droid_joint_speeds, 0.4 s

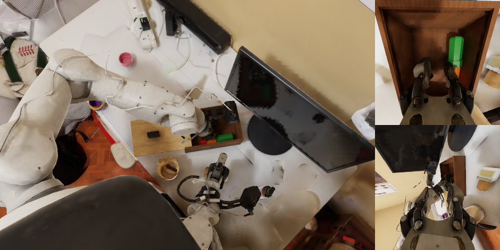R joints -68 -62 25 -125 41 38 -49, 359 40 197, 78 43 -45, -34 -32 -89, 47. L joints 37 -47 -11 -94 25 24 -42, 438 156 26, 40 -21 -89, -45 -90 1, 28. Camera 200 -2 1041, 17 22 -96, 79 -61 0

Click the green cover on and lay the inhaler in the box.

[0.00, 0.00, 0.00, 0.00, 0.00, 0.00, 0.00, 0.60, 0.01, 0.00, -0.01, 0.00, 0.01, 0.00, 0.00, 0.77]
